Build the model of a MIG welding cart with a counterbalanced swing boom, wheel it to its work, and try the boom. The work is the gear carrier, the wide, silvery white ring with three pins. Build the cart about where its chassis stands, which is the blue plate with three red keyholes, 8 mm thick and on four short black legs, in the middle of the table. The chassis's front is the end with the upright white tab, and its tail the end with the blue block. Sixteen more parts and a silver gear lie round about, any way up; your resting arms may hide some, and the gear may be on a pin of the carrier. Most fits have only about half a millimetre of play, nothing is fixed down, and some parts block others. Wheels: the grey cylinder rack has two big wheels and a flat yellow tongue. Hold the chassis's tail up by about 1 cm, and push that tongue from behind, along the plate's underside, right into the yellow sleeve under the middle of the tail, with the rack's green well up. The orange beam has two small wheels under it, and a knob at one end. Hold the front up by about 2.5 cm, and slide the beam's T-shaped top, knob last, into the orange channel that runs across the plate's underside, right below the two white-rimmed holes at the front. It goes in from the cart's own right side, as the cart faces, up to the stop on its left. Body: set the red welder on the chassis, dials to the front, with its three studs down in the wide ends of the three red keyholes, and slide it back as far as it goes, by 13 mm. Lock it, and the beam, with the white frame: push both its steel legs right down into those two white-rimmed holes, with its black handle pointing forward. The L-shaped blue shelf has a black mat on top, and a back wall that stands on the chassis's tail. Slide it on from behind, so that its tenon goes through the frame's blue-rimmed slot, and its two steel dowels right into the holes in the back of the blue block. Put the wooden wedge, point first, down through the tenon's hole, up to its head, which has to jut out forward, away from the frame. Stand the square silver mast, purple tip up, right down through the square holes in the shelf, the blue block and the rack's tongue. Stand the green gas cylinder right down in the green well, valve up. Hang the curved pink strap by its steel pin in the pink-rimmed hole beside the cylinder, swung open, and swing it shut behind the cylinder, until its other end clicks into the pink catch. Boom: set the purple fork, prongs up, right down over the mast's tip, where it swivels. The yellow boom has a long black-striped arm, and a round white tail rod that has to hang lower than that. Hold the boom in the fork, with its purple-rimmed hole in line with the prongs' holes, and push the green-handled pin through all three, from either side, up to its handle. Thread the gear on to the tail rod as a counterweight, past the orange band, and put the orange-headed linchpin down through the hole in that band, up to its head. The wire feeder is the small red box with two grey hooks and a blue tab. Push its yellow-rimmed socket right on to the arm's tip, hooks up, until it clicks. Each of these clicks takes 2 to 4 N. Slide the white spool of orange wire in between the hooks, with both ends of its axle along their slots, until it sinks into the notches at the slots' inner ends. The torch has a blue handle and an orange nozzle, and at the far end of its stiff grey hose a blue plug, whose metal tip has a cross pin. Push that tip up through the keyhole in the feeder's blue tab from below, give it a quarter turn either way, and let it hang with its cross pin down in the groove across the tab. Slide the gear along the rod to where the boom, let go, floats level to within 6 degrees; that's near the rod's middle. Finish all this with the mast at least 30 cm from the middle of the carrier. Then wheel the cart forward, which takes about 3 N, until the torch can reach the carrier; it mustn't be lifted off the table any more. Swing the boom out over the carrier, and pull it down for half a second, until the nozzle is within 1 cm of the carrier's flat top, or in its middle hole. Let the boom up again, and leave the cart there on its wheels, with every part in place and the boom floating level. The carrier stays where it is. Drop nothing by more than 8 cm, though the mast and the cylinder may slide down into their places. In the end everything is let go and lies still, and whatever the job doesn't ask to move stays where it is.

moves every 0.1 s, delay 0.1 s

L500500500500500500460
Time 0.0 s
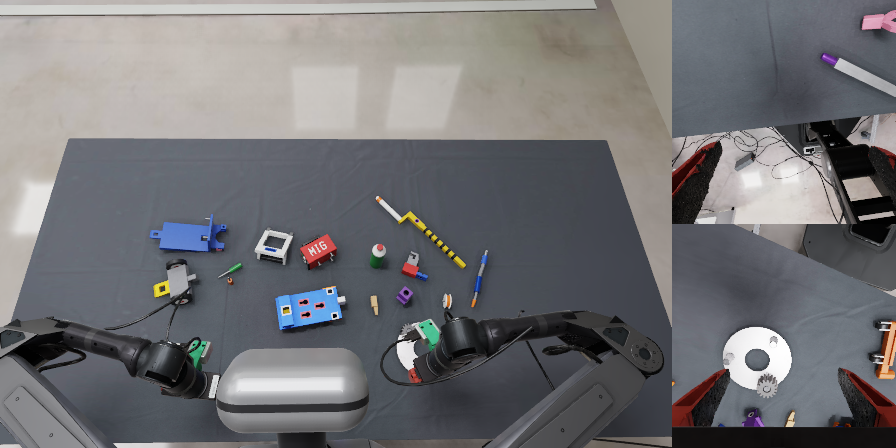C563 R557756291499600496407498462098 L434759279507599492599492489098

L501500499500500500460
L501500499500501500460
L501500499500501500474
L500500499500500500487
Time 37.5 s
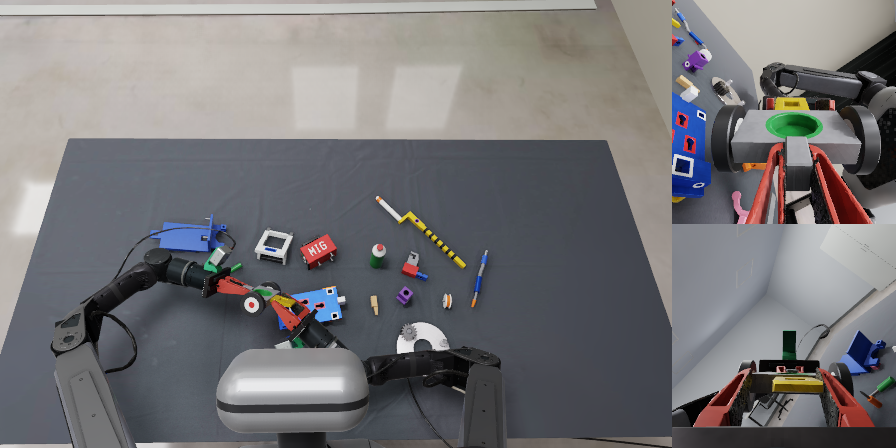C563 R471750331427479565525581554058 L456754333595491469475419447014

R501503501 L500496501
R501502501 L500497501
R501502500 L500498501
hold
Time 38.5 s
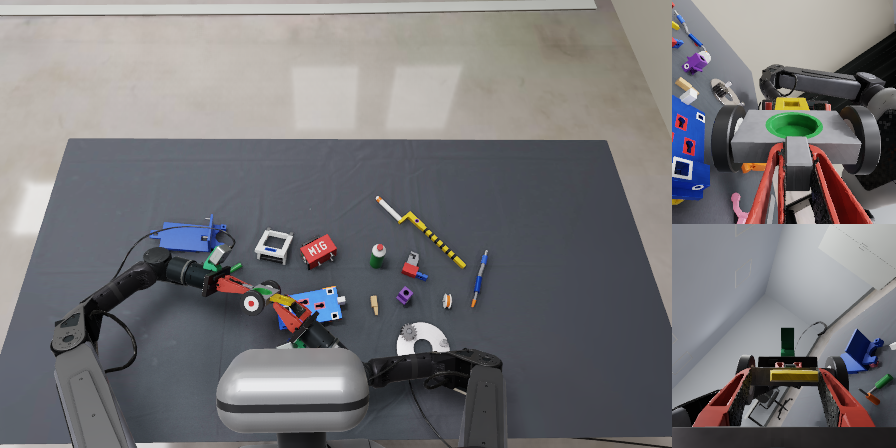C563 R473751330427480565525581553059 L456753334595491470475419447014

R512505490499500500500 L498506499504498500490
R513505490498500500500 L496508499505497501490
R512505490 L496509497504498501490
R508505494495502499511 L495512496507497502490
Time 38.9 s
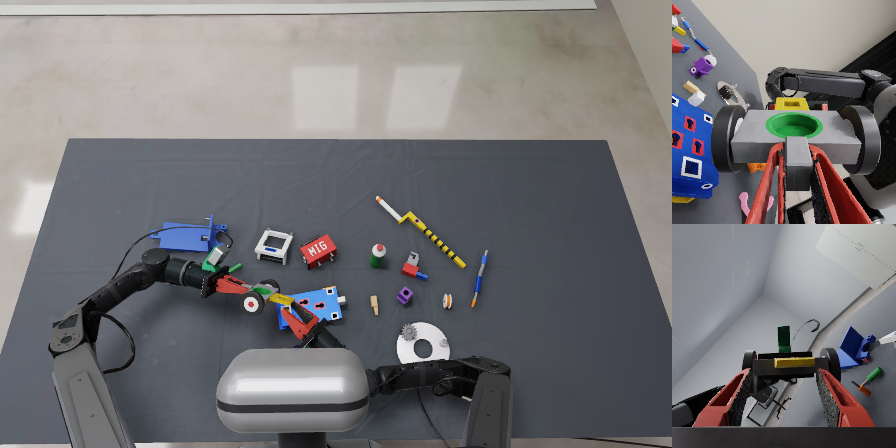C563 R477753326427481566526582552059 L455754334596493471477422443014

R504506497491503499511 L494515496509495502490
R502506498490503500507 L493517495510495502490
R501504498493502500500 L493513495506496501490
R500504499493502499511 L494513496506496501490
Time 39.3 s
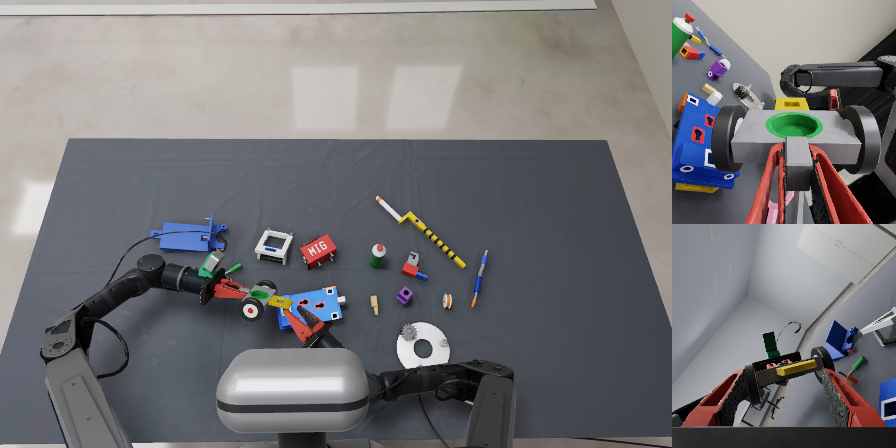C563 R480756326430490570529586542069 L453759333597498476481429432014

R498505501490502499511 L494514496509496501490
R497504501489503500507 L493517495510495502490
R497500501493502500500 L494514495507496502490
R496501500493502500511 L493514495506496502490
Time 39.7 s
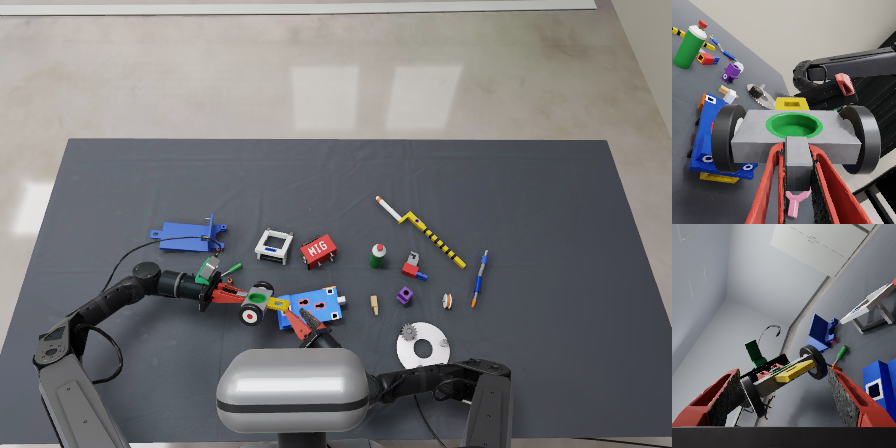C563 R480759326433501574532590528080 L451763332598501481486437423014

R498504502490503499511 L493515495509496502490
R497503501489503500507 L493517494510495502490
R496500501493502500500 L494513495507496502490
R496501501493502500507 L494513495506496502490
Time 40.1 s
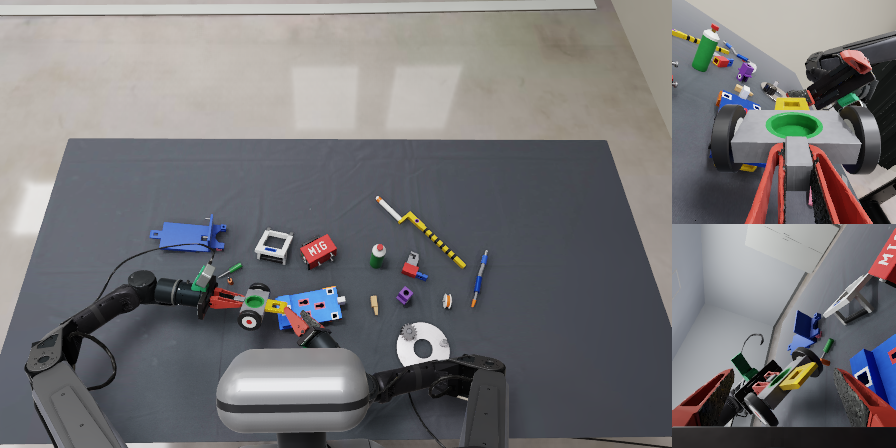C563 R480761327436511576535593516090 L449767332599505487491446416014

R497503501490502500507 L494514495509496501490
R497503502489503499500 L493517494509495501490
R497501501493502500500 L494514494506496501490
R496500501493502500500 L494513494506497502490
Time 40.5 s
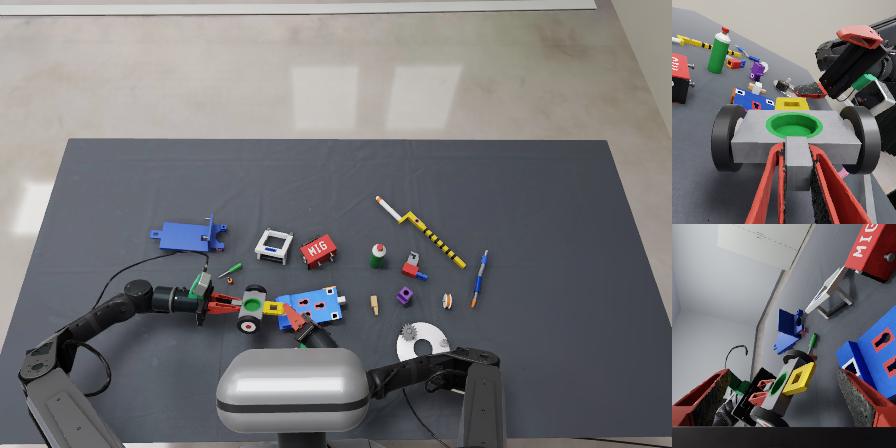C563 R480764328440523577537593502097 L447771331599508493497457410014

R497504501490503500500 L494514495509496502490
R496502502490503500500 L493516494510495502490
R496500501493502500500 L494513494506496501490
R497501501492502500500 L494513494506496501490
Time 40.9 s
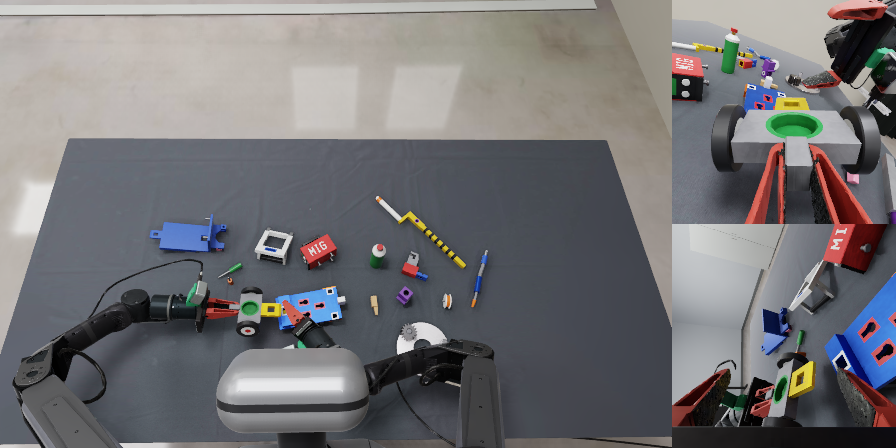C563 R479766329444534575538592487097 L445776330599510501504469405014

R497503501490503500500 L494514495509496502490
R497503502490503499500 L493517493509496502490
R496501502493502500500 L494513494506497501490
R497502503493502499500 L495513494506496501490
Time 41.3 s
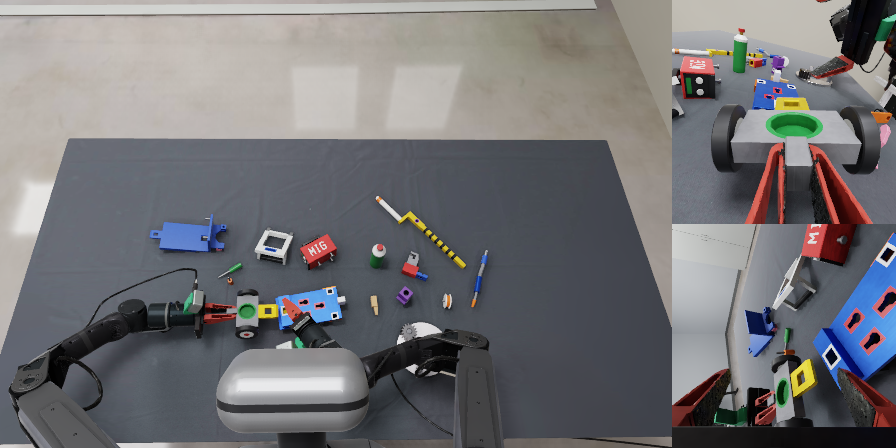C563 R479768329447544573538589474097 L443780329599511507509480402014

R498505503490503499500 L494515494509495502490
R498504504489504499500 L493517492509495502490
R498502504493503499500 L494513492505497501490
R497504505491503499500 L495512493505498501490
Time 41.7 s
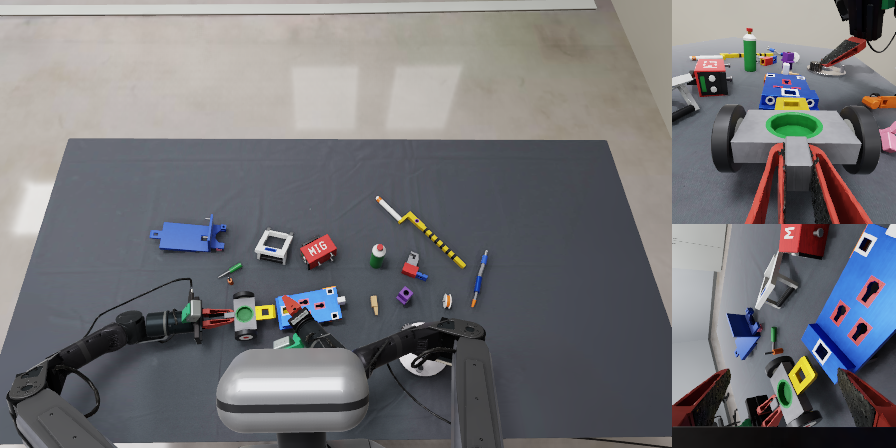C563 R479770330451555567538583459097 L441785328598512515516493401014

R498509504485505498500 L495513495508497502490
R498508507483506497500 L496511495505497501490
R497507507483506497500 L498507495
R497508507483506498500 L499503496
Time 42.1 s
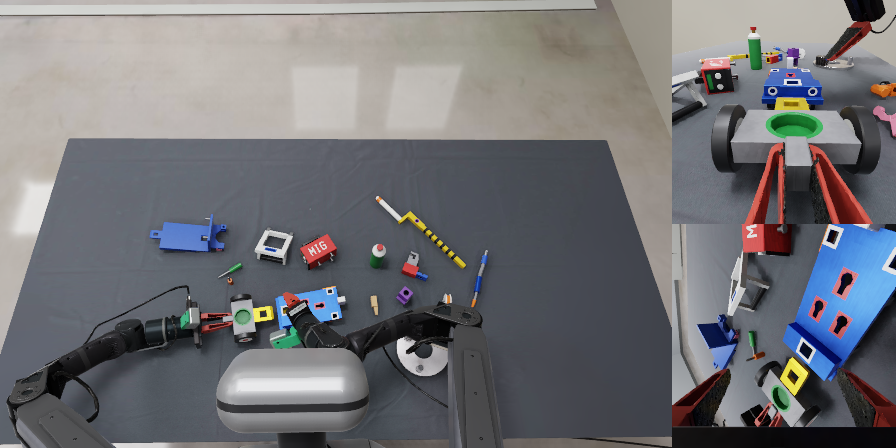C563 R479775331458571556537570439097 L439788327597511519519500402014

R496508507483506498500 L499502497
R497504506490504499500 L499502497
R497503505491504499500 L500502498
R497507502487505499500
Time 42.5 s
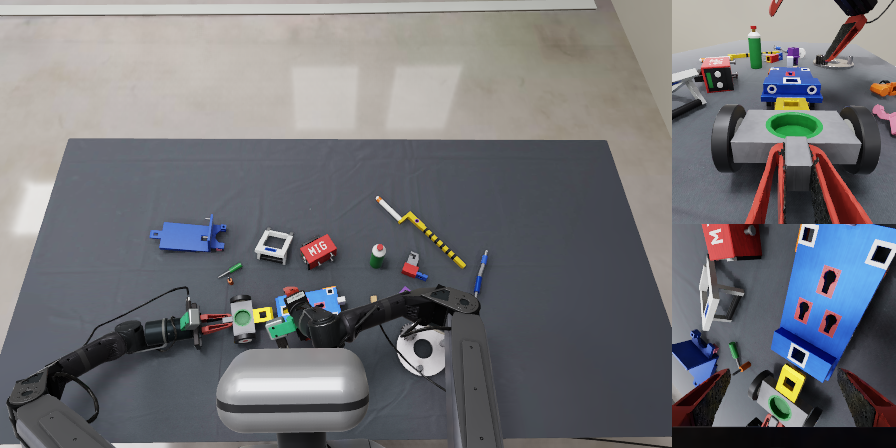C563 R478778332464582544534555424097 L439789327597511519520500402014

R497505504490504499500
R497503506491503499500
R498506503489504499500
R498505505489505499500
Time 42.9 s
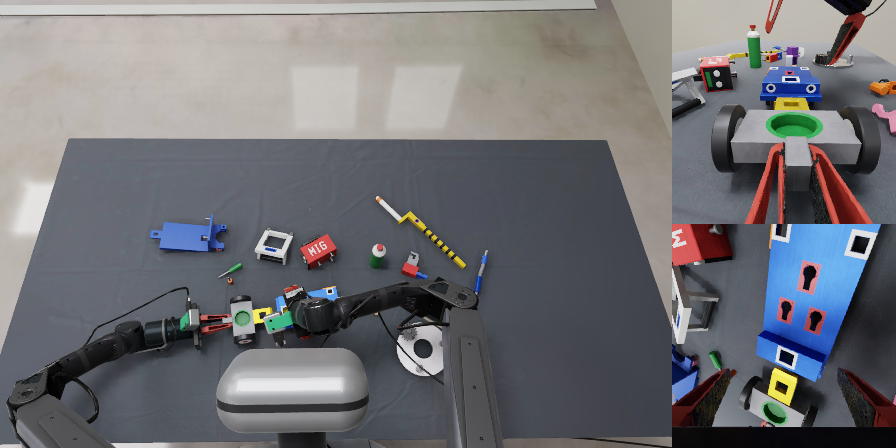C563 R478781333468589531531541414097 L439789326597512519519501402014

R498503504493503499500
R497502504494502500500
R497504502492503500500
R498504503492503499500
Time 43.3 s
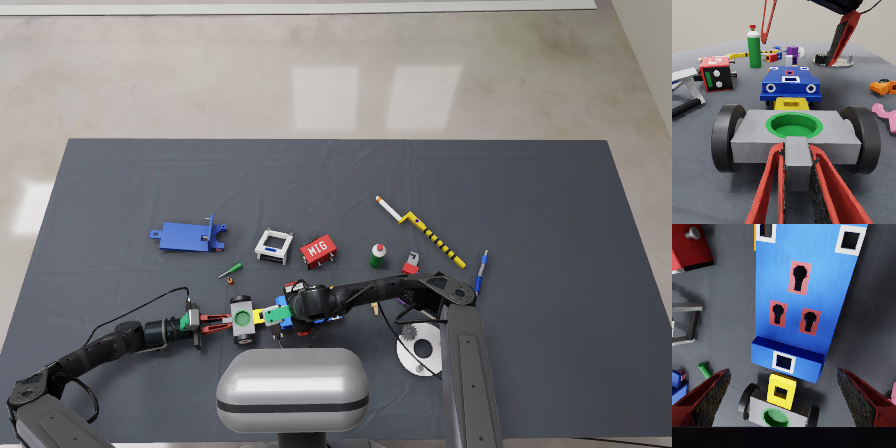C563 R478783333470593521527530408097 L439789326597512519519501402014

R498503503493503499500
R497502503495502500500
R497502503495502500500
R498503502495502500500
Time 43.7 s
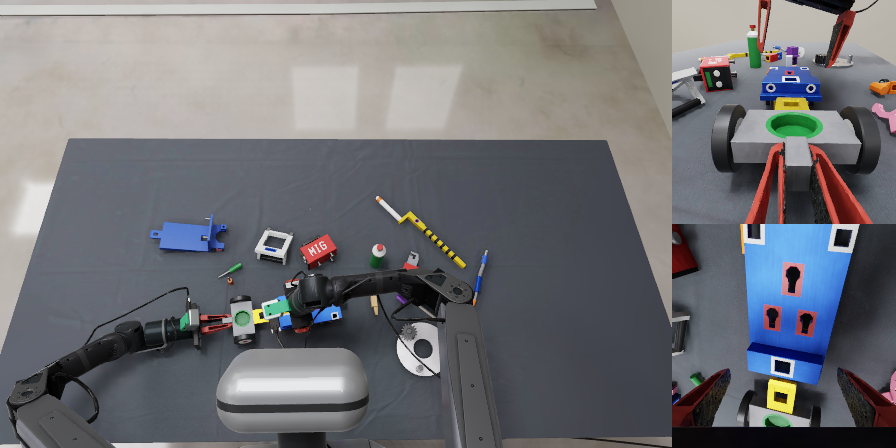C563 R478784334472595513524520405097 L439789326597512519519501402014

R498502502495502500500
R498502502495502499500
R498501503496501499500
R497501502497501500500
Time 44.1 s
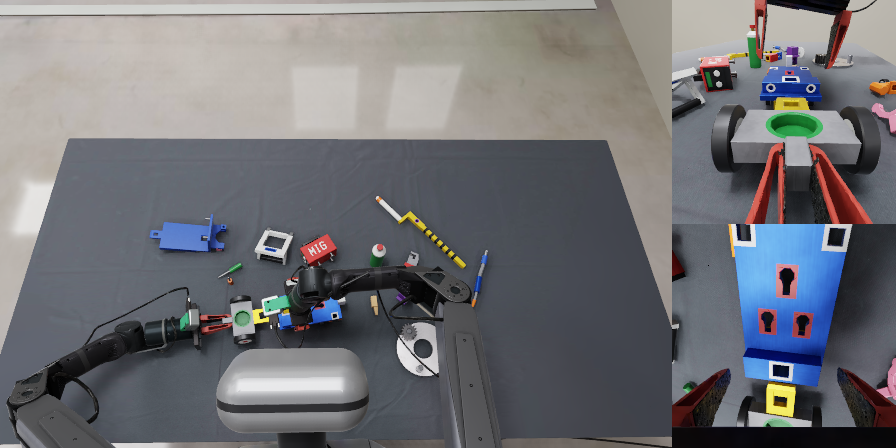C563 R478785334473596507522513403097 L439789326597512519519501402014

R497502502497502500500
R498502502496502500500
R498501501
R498500502498501500500
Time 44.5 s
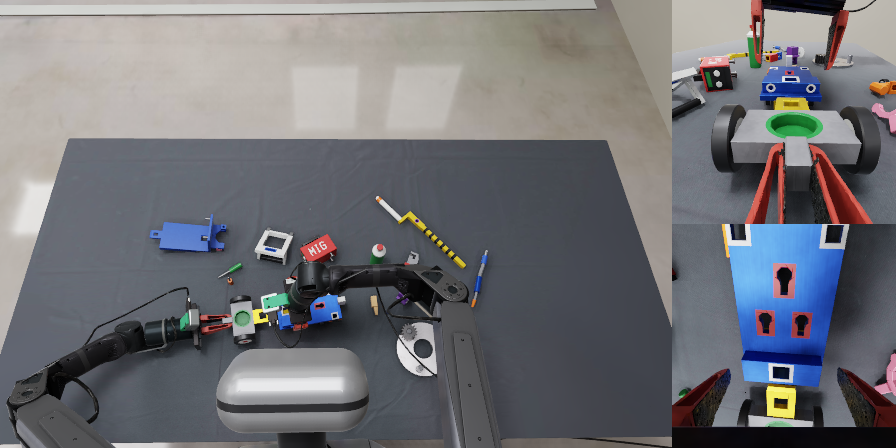C563 R477786334474597502521508402097 L439789326597512519519501402014

R498501502497501500500
R498502502496501500500
R498502502496502500500
R498501502496502500500
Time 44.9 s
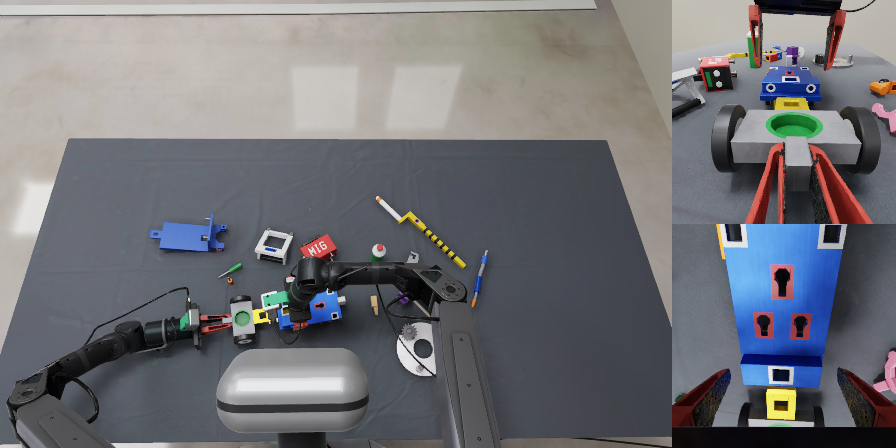C563 R477787335475597498519503402097 L439789326597512519519501402014

R497500502
R498500502
R498500501
R498500501
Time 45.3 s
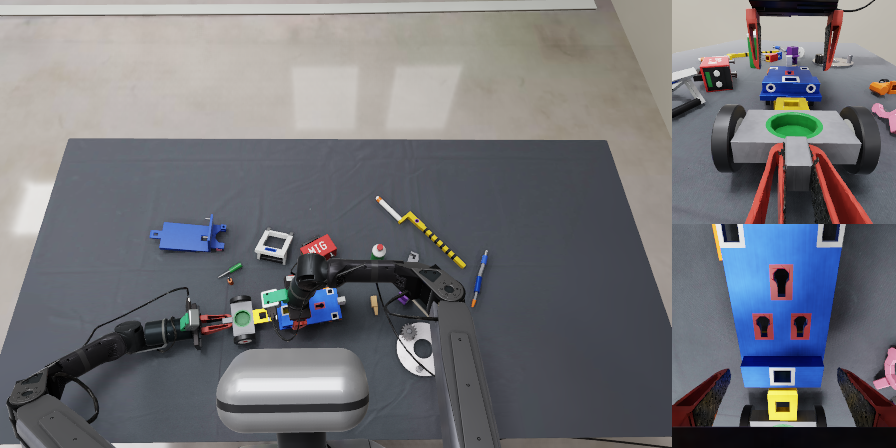C563 R477787335475597495518500402097 L439789326597512519519501402014

R498500501
hold
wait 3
R499504500
R498508500
